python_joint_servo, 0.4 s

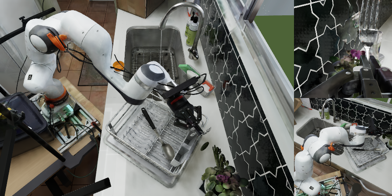R joints -48 23 -21 -96 -107 143 -47, 248 -787 487, -24 -96 -11, -96 26 -11, 6. Camera -94 -852 1127, 41 40 -82, 70 -72 0
arm.servo_j([-0.839, 0.402, -0.362, -1.672, -1.873, 2.503, -0.827])
arm.gripper.move(0.006)

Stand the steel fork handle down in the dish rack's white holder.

arm.servo_j([-0.828, 0.438, -0.366, -1.723, -1.945, 2.471, -0.711])
arm.gripper.move(0.000)
